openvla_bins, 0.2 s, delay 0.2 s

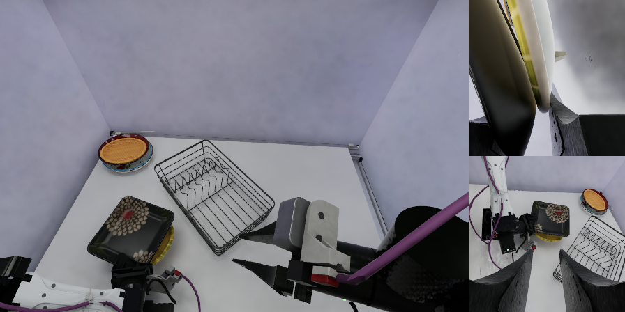R 13 127 333, -94 -12 31, 27 -84 47, 30. L -314 295 698, -21 -44 87, -6 89 44, 22. Camera 800, 1 -68 -74

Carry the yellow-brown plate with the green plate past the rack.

128 128 128 128 128 128 82 144 106 114 129 141 134 0
